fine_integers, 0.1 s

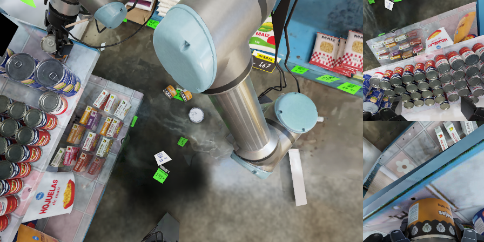R 725 -15 613, 20 62 -76, -94 34 2, 66. L 373 367 918, 47 1 -88, -1 100 0, 88. Camera 153 -4 1340, 11 -13 -99, -77 -64 0
72507,-1522,61319,-14407,20648,5598,6647,37269,36689,91770,-86,26470,65,8753

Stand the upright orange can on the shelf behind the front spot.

72534,-1522,61416,-14408,20656,5577,8738,37269,36689,91773,-85,26470,65,8760
